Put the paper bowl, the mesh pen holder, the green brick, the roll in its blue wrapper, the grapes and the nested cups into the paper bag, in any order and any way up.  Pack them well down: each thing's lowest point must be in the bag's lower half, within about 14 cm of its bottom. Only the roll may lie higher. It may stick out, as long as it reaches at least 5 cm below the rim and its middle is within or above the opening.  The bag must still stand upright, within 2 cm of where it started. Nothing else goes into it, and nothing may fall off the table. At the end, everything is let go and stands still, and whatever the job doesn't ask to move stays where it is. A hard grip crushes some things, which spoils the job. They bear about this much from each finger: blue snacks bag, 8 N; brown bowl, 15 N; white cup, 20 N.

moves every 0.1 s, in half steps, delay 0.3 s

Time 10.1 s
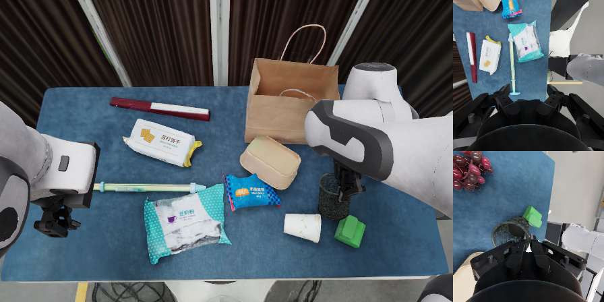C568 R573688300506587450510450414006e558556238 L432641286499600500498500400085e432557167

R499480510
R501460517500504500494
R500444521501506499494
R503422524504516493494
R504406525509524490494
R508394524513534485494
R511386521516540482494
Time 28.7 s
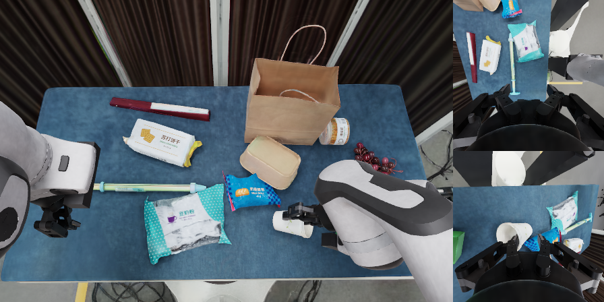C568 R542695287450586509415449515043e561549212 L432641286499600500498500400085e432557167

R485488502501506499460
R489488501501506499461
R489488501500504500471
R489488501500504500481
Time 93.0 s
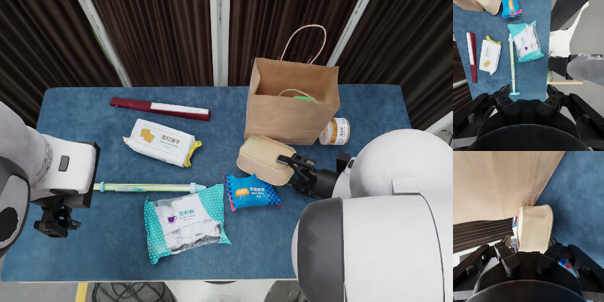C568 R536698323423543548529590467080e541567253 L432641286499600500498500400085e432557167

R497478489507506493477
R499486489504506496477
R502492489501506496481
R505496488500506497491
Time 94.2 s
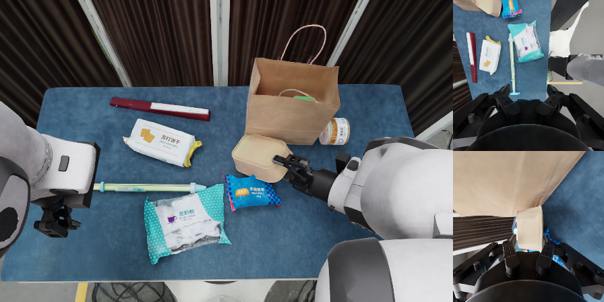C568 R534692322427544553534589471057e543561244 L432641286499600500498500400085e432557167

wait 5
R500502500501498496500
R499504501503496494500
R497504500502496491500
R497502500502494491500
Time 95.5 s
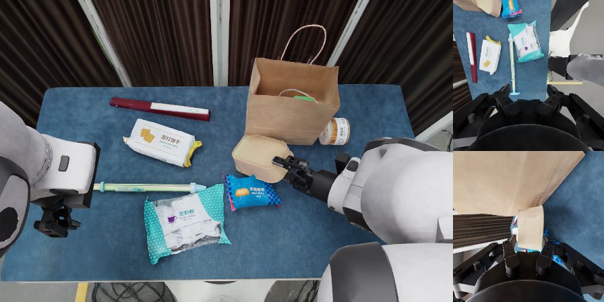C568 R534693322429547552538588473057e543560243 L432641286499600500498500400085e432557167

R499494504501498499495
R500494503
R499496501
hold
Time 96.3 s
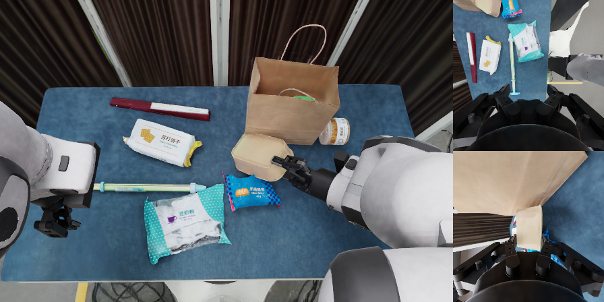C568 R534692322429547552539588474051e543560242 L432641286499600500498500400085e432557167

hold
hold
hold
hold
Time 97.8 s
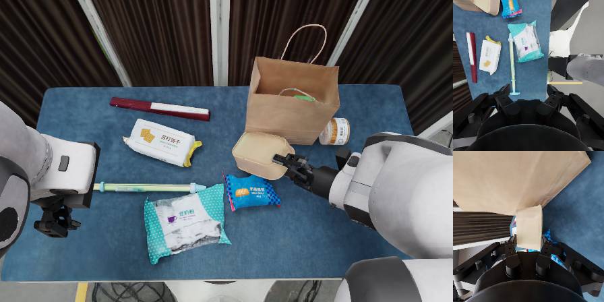C568 R535690323429548551541588475051e545558240 L432641286499600500498500400085e432557167

R498498493
R498498496
hold
hold
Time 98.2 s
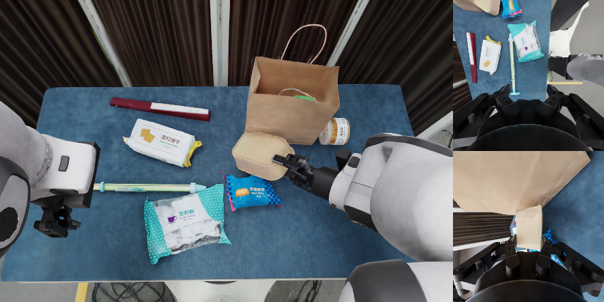C568 R534690322429547552540588474051e545558240 L432641286499600500498500400085e432557167

hold
hold
R499492499
R498484496
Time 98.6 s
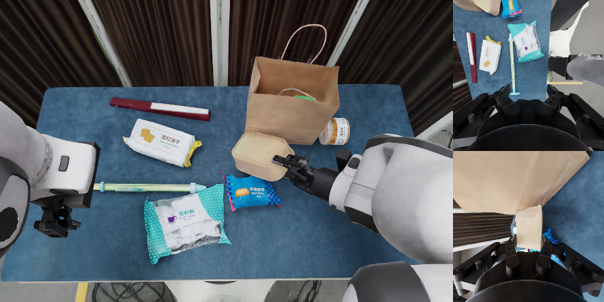C568 R534690322428547551539588473051e546557239 L432641286499600500498500400085e432557167

R498464490499502499500
R498446485496504499500
R491416481489506498500
R485392478484510499500
R472366480474514498500
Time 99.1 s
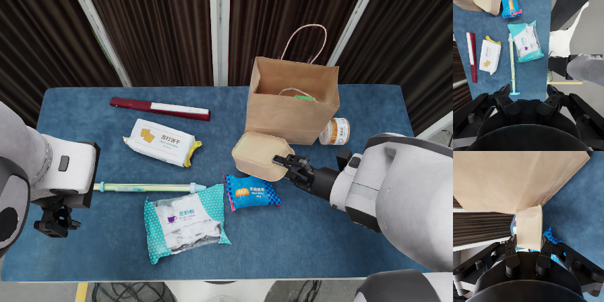C568 R534688321429549550540587472051e550555234 L432641286499600500498500400085e432557167

R464348481470518500500
R453338487466522499500
R446334491466524496500
R443344500463526493500e522506374
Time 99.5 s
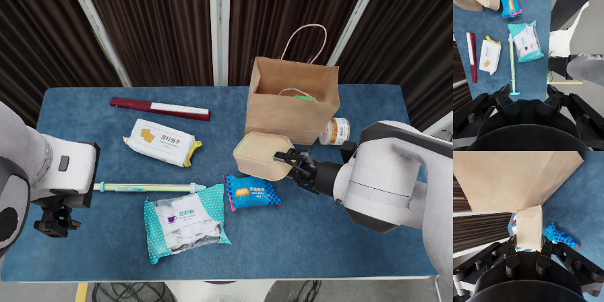C568 R533675319434560545542580457051e565551217 L432641286499600500498500400085e432557167

R445352507457530488500e472500397
R444358520452534484500e434492424
R442360531448538480500e414488452
R437360551445540477500e402484489
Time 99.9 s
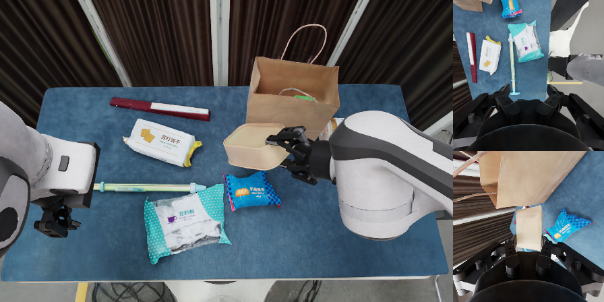C568 R524653319437567541539572442051e576551199 L432641286499600500498500400085e432557167

R437362567442540477500e401482526
R443370586444542476500e401482567
R452386607445542474500e406482610
R471412627448542474500
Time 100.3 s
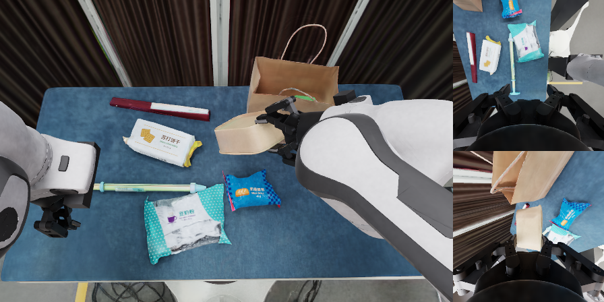C568 R517634321447577535534557425051e570550192 L432641286499600500498500400085e432557167

R486438641452538476500
R507466641455534478500
R521482635459530479500
R524492619465526482500
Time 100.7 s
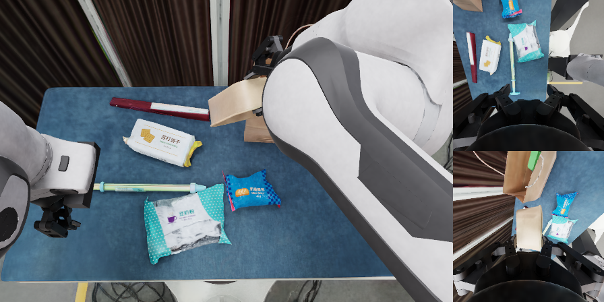C568 R512614332462589525522535409051e561549200 L432641286499600500498500400085e432557167

R535498607468524482500
R546500598471524482500
R551502589472522483500
R554506578475520486500
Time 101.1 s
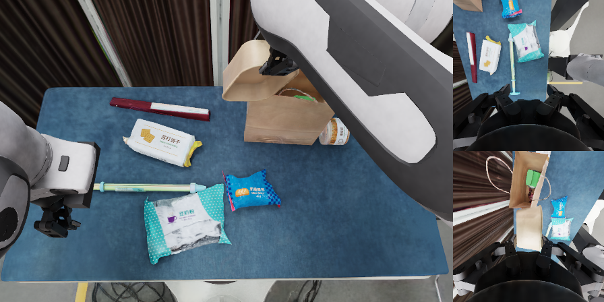C568 R518609347474595515510518402051e555550218 L432641286499600500498500400085e432557167

R549510566477518487500
R541514553480514490500
R532516545482512490500
R522516539485508492500
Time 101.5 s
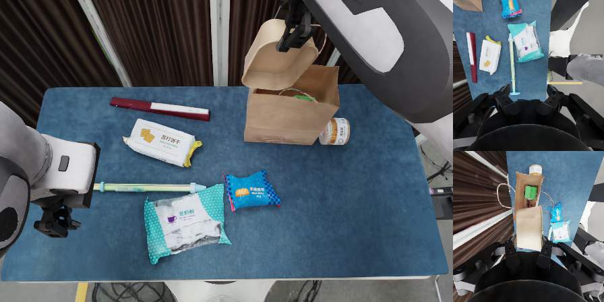C568 R527607356483598508499508400051e552553231 L432641286499600500498500400085e432557167

R516516533487506494500
R511516526488504495500
R511518524490504496500
R510518522490504496500
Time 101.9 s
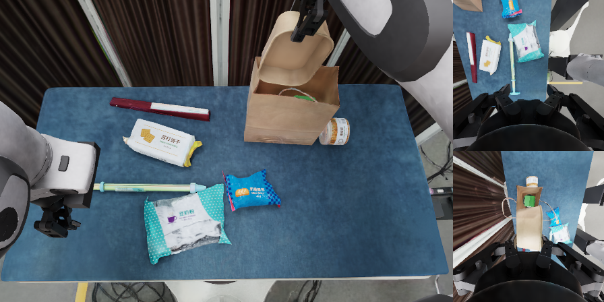C568 R533607360488599504493503400051e552556238 L432641286499600500498500400085e432557167

R511518521490504496500
R509520519489504498500
R504520517490502499500
R498520517492500500500
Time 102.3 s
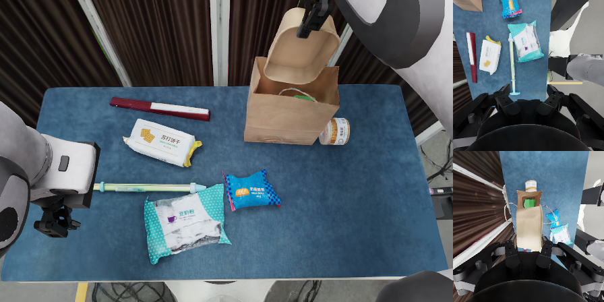C568 R536607362490600502490501400051e551558241 L432641286499600500498500400085e432557167

R494520516494498500500
R491520513494498500500
R491520510494498500500
R491520510494498500500
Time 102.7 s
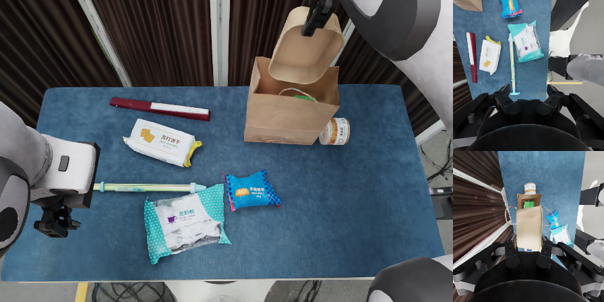C568 R538607362491600501489500401051e551559243 L432641286499600500498500400085e432557167

R491518510494498500500
R492512509
R495506506
R496498502
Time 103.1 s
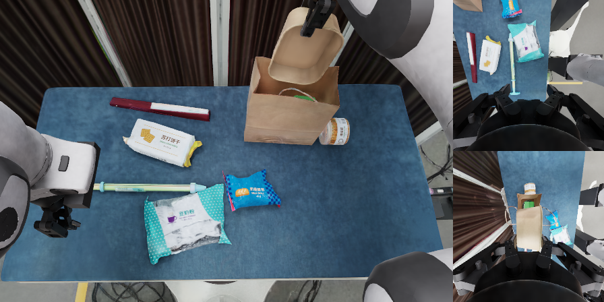C568 R537609363492600499489498401051e551560244 L432641286499600500498500400085e432557167

R499494499
R498494496
R498496496
R498500496
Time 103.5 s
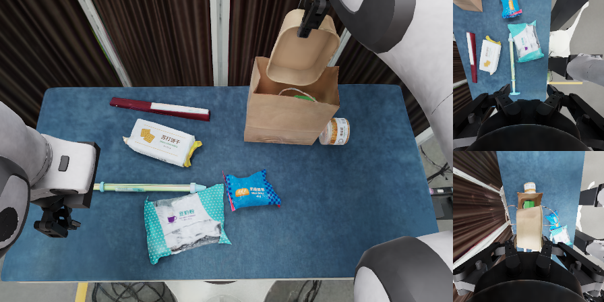C568 R537610364492600498490497401051e551561247 L432641286499600500498500400085e432557167

R497500494
R498500496
R498500496
R500500494
R500500494
R498514496
R496528496
R493554496
R490574499
R487592499
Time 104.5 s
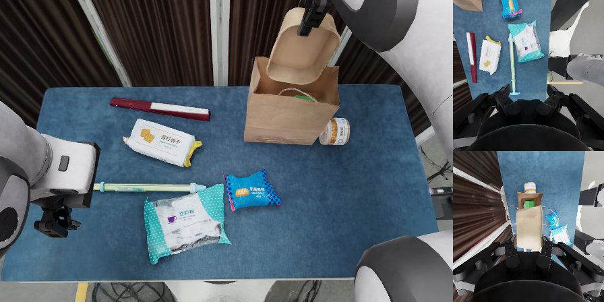C568 R537610364492600497490496401051e551561247 L432641286499600500498500400085e432557167

R486600498
R486582495
R487582494
R486582495
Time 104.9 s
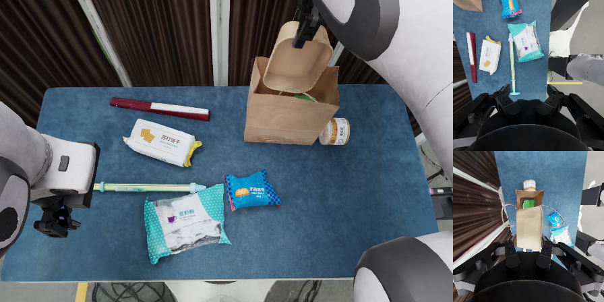C568 R536622365491600496489495401051e550561247 L432641286499600500498500400085e432557167

R488570495
R487576494
R488574495
R489558498
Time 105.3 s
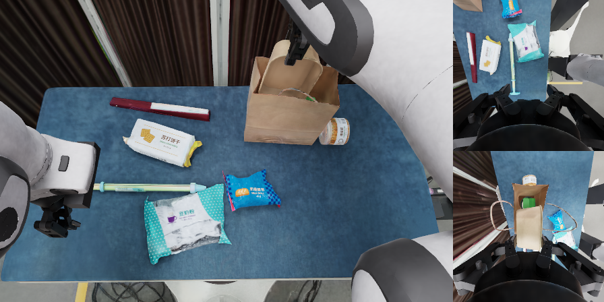C568 R534634364491600496489495401051e550561247 L432641286499600500498500400085e432557167

R490556499
R492550503
R493546505
R493544505
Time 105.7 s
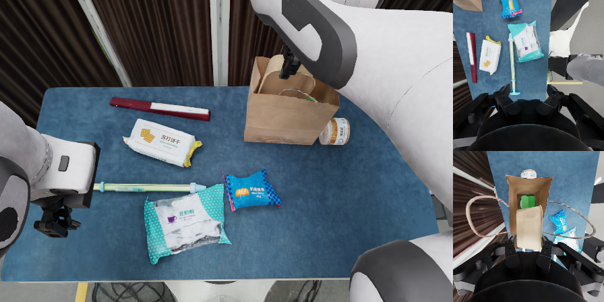C568 R533643363491600496489495401051e550561247 L432641286499600500498500400085e432557167

R493540507
R493536507
R493532510
R493528510
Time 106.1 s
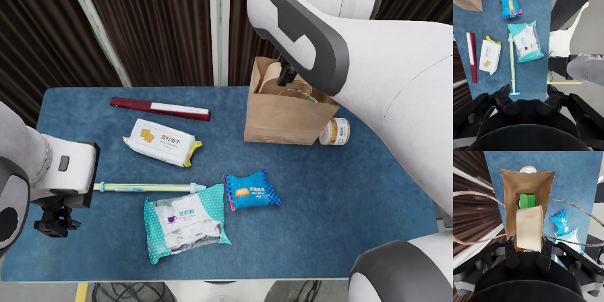C568 R533648362491600496489495401051e549561247 L432641286499600500498500400085e432557167

R496528510
R496532510
R498534509
R499530510
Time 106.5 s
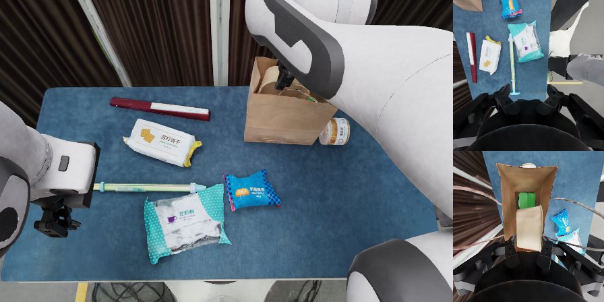C568 R532651362491600496489495401051e549562247 L432641286499600500498500400085e432557167

R499524510
R498516511504498501506
R498512511504498501506
R498510511
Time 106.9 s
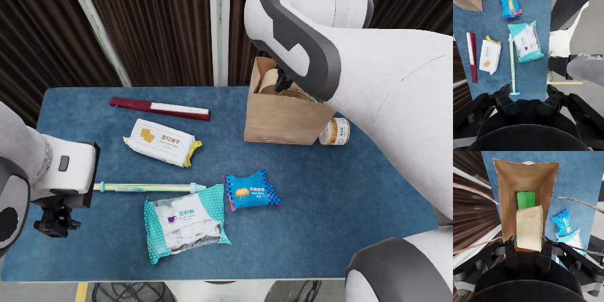C568 R532653362491600496489495401051e549562248 L432641286499600500498500400085e432557167

R500510508
R500508506
R500506503
hold
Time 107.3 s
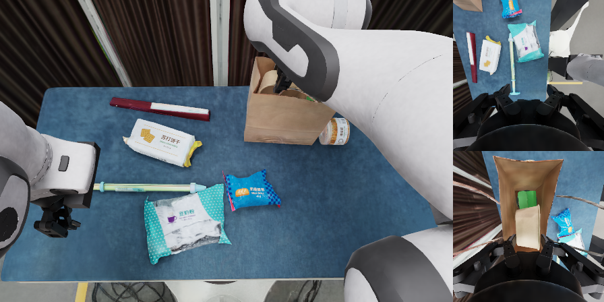C568 R532654363490599497489496401057e549562248 L432641286499600500498500400085e432557167

hold
hold
hold
hold
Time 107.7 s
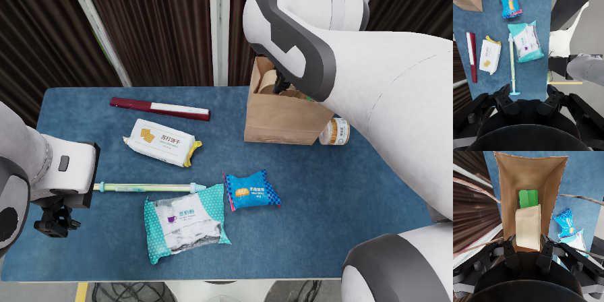C568 R532655364490600498490497401057e549562248 L432641286499600500498500400085e432557167

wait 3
R503478500
R504458498
R504434487
R503414473
R491424444499500499528
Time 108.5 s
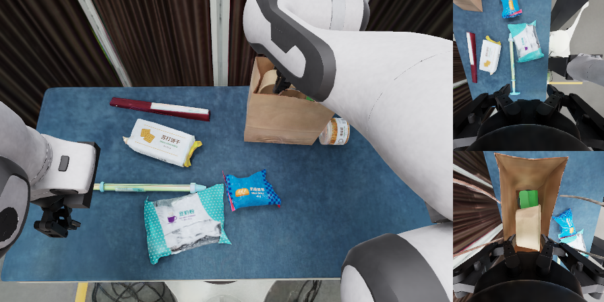C568 R532654364490600498489497401057e549562248 L432641286499600500498500400085e432557167

R480442420497500497528
R484468429497502497524
R482500416496504496515
R481522410497504494506
